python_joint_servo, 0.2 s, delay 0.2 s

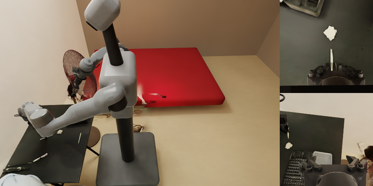R joints -40 20 -9 137 114 -34 66, 407 -200 167, 55 11 -83, 18 -98 -2, 89. L joints -18 -75 79 -58 10 -20 66, 566 93 14, -2 4 -100, -41 91 4, 17. Camera -95 801 1113, -3 -72 -69, -100 4 0
right.servo_j([-0.704, 0.352, -0.163, 2.394, 1.998, -0.598, 1.146])
right.gripper.move(0.089)
left.servo_j([-0.322, -1.304, 1.385, -1.005, 0.168, -0.358, 1.147])
left.gripper.move(0.017)

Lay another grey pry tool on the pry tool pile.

left.servo_j([-0.314, -1.310, 1.388, -0.997, 0.175, -0.359, 1.137])
left.gripper.move(0.019)
